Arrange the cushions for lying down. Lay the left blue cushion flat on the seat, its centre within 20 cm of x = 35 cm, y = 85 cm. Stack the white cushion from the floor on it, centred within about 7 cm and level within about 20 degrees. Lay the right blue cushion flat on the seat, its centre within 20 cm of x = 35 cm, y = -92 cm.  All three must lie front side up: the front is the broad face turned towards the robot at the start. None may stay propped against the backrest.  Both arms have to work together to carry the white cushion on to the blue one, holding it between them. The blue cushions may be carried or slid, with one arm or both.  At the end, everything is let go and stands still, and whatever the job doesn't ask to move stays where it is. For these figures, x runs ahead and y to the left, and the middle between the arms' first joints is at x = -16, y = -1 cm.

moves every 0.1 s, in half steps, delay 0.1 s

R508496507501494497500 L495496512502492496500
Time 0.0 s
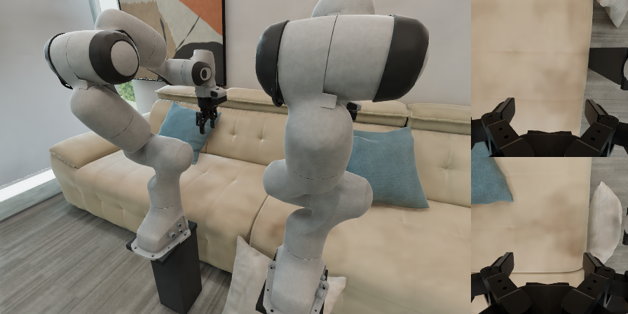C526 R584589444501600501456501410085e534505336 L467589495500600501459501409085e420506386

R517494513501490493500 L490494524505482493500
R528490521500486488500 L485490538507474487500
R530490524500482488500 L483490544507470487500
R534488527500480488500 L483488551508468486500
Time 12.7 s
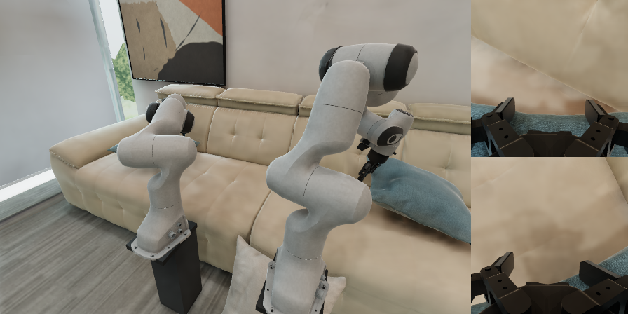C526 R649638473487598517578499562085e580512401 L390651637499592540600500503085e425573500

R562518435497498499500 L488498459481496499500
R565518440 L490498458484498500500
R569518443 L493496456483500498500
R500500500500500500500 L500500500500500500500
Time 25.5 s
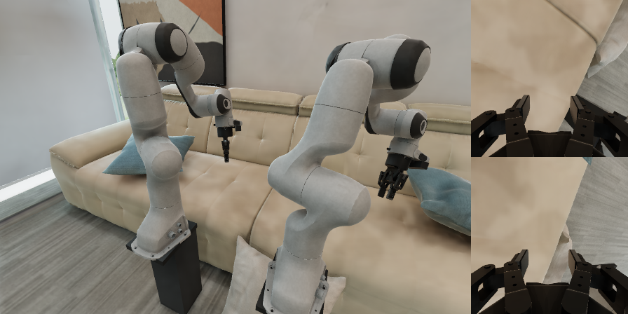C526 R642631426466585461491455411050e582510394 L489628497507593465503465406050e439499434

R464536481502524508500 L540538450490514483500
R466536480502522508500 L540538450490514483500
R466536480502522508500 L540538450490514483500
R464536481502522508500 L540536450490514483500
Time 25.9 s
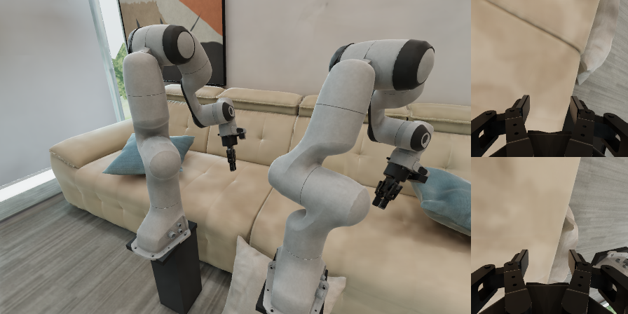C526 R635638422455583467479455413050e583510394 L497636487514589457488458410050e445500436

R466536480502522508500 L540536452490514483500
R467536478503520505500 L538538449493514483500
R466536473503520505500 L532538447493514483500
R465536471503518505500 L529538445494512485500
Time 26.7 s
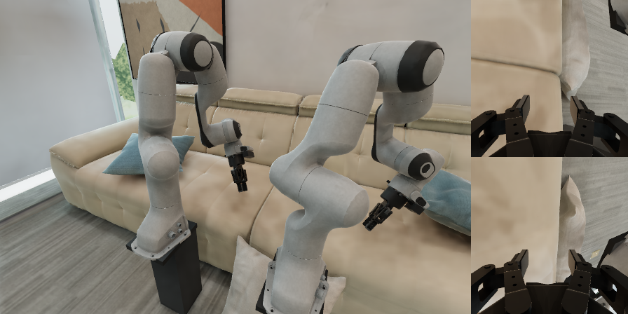C526 R622653409442579482462454420050e586511391 L508650464522580444462454419050e458503440

R471532450505500497500 L480538445505500497500
R471532445505500497500 L472538442505500497500
R472534442505500497500 L472536442505500497500
R473532444507500496500 L475534443505498497500
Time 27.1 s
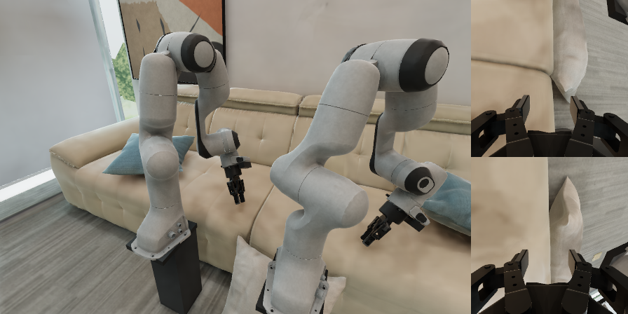C526 R616660398442580485461456419050e587510388 L504658453524580445460457419050e461504438

R475530448507500496500 L474536446506498499500
R484518468 L483524466
R488514475 L487520473504500500500
R489514476 L490516478
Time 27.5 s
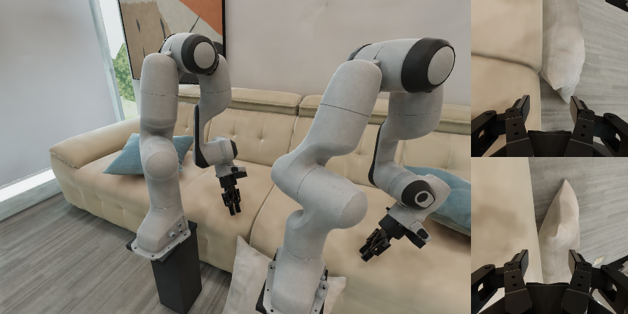C526 R612665389443582487460460418050e588510386 L500663443525581448460460418050e463505437

R485520469503500498500 L482522469
R487518473 L483520475503500501500
R492512482 L490514483
R491508489 L488510484
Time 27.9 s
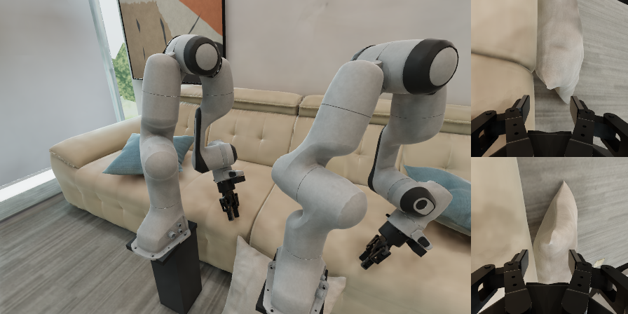C526 R609668383444582488460461417050e589511385 L498667438526582449460461417050e466506437

R494510490 L490510487
R496506493 L494506494503500501500
R497506490504500500500 L493508492
R494506490 L492506491
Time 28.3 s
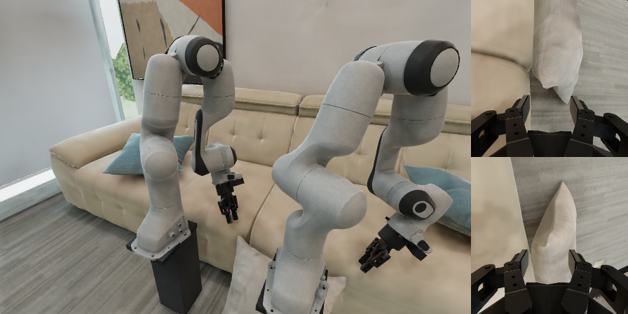C526 R608669381444582488460461417050e590511385 L497668436526582449460461417050e467506437

R493508488 L490508487
R493506492 L493508492503500501500
R497504499 L495506496
L495502498
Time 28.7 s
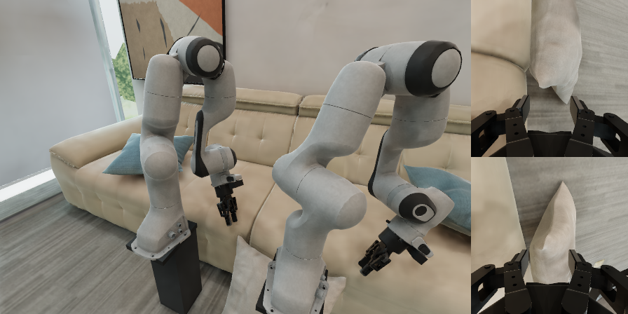C526 R607670380444582490460462417050e591512385 L496669434526582450459462417050e468506437

L496500500
L496500500
L496500500
hold
hold
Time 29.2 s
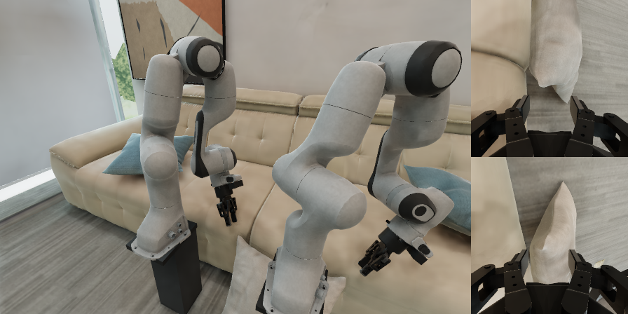C526 R607670380444582490460462417050e591512385 L495669434526583450460462417050e469507436

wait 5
R491524492502500499500 L495526487505500497500
R483548482503500498500 L490552474511500496500
R483546482 L486554471509500500500
R486544483503500498500 L492552474509502500500
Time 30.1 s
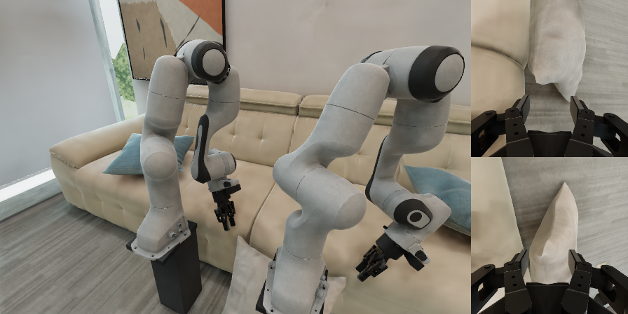C526 R605676377445583491459464416050e595515385 L493675431527585454459467415050e475510437

R489542485 L498552480510500494500
R482556476503500498500 L484564468510500497500
R483562475503500498500 L490570466508500498500
R491552484 L503558480509500495500
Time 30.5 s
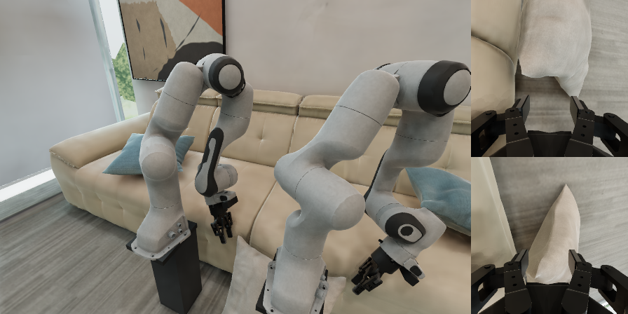C526 R601686373446584492459466415050e603522386 L491686425528587459458473413050e487520438

R492544486503500498500 L500550484507500496500
R495526491 L498532488
R492520498 L508524491503500498500
R488518500 L513522490
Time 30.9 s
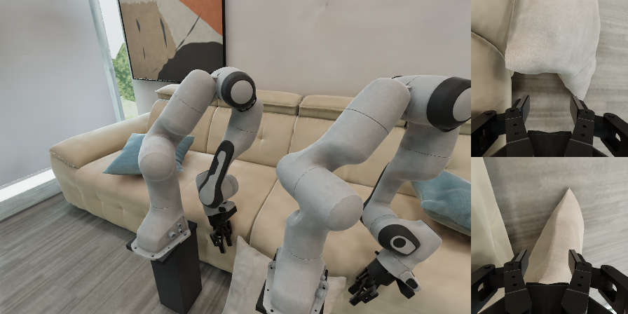C526 R599694370447584494459468415050e610529385 L491694423530588463458477412050e497529437

R486522499502500499500 L510526485
R486516499 L510522485
R489506501 L513510490
R488504502 L513506490
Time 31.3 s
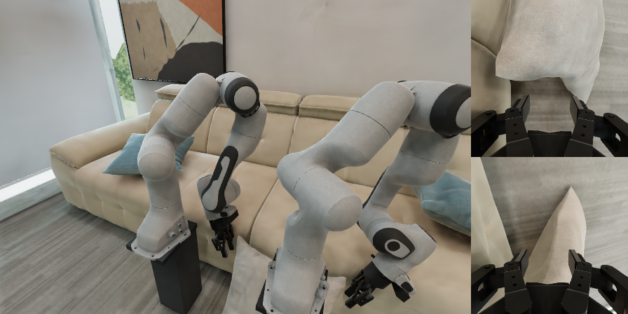C526 R596697370447585495458469415050e612532385 L493698421530588464457479412050e500532436

R489506504 L510508490502500499500
R488506502 L513510490
R488506502 L512510489e506510506
R494504501 L508506493e501508511
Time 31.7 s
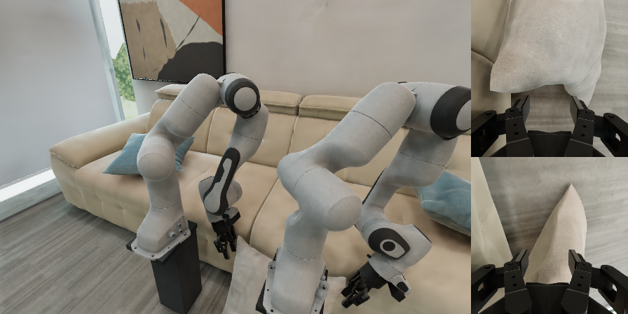C526 R594698371447584495459469415050e613532385 L495699419531588465457480412050e500533435

L502504499
hold
hold
hold
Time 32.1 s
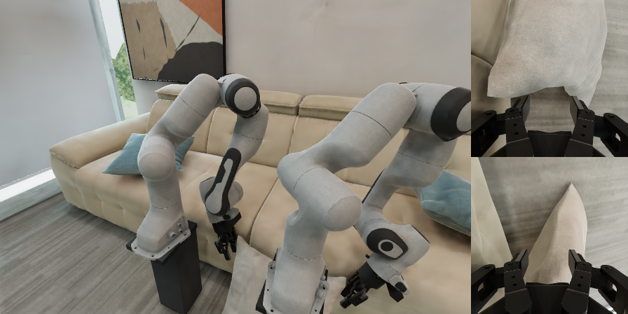C526 R593698371447585495458469415050e613533385 L495699419531588465457480412050e500533436

hold
hold
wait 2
R494498501500500500470 L505498497500500500470
R490496503500500500470 L510498497500500500470
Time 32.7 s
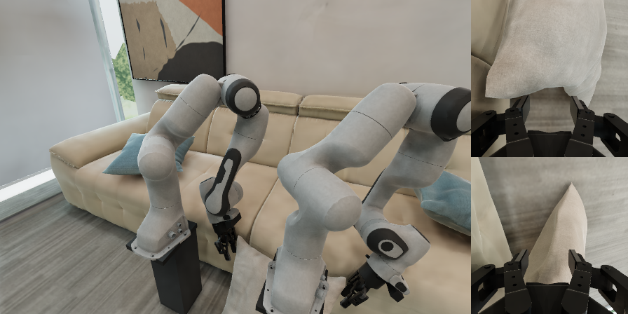C526 R593698371447585495458469415049e613533385 L496700418531588465457480412048e501534436

R488496507500500500473 L513496495500500500473
R485494511500500500481 L517494493500500500483
R484490509500500500490 L517488493497500499493
R478486510 L520482491494498497500
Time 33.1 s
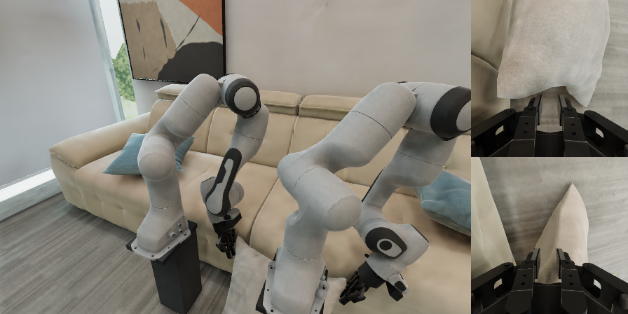C526 R593698372448585495458469415020e612532385 L495700419529589465457479412020e500533436

R474476515497500506500 L515466498489498497500
R470470519493500508500 L512454505486498499500
R468470520492500509500 L511452507486498499500
R470472517492500507500 L514460504486498499500
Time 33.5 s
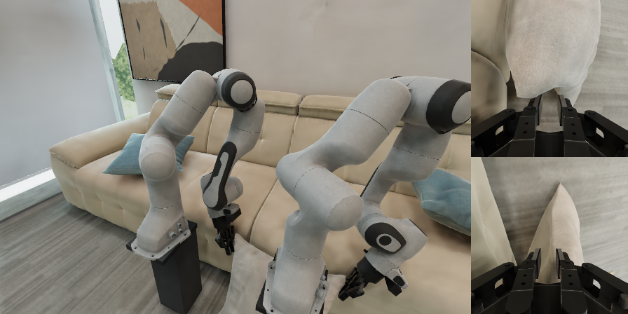C526 R592694374447585493458467415020e609529387 L494694420528587460459473413020e496529438

R473484506497500506500 L515478494490500499500
R479490503 L519488489495500496500
R479496503 L522494490
R480496505 L522494490
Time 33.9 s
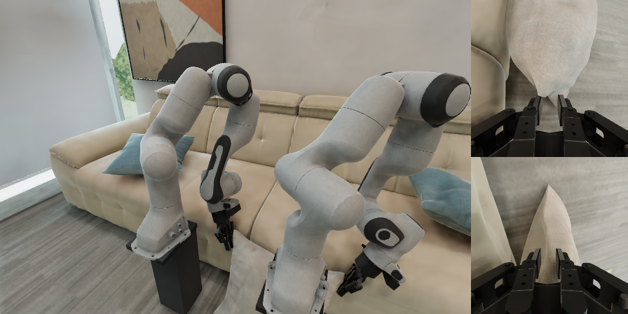C526 R591692375447584491458465416020e606527390 L493691421527586456459469414020e492525441

R480496505 L522494490
R481496504 L522494490
R480496505 L522494490
R480496505 L522494490
R469490511 L511488499496500498500
R458484519498500505500 L501482506494500497500
R438472533496500505500 L481470520492498498500
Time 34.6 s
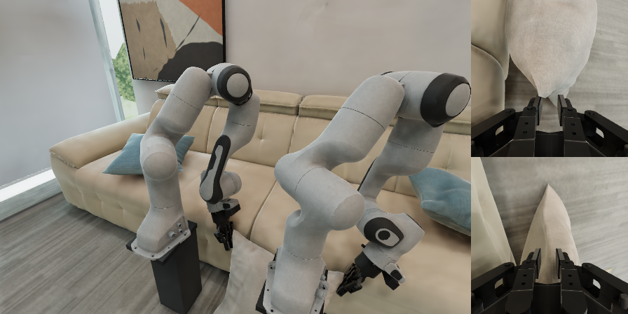C526 R590691375446584491459465416020e605526390 L492691421526586456459469414020e492525441

R428464543494500506500 L471462530490498499500
R434468537494500506500 L476466523490498499500
R439468534494500506500 L482464522490498499500
R437466535495500507500 L480462521490498499500
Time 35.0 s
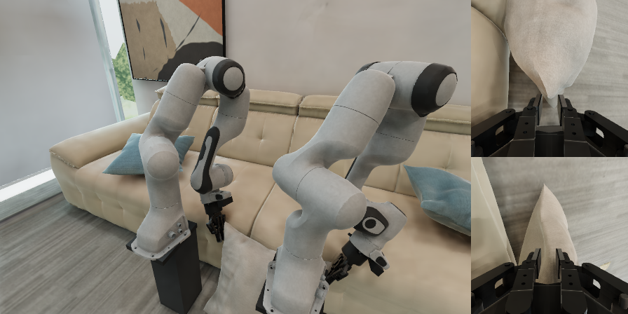C526 R581686382446583489459462417020e598521394 L483685428524584452460464416020e484520446

R437464538495500507500 L481462522490500499500
R443448546491498508500 L482446524486498499500
R450432554487498510500 L485432527482496501500
R460410559484498512500 L494406526480496502500
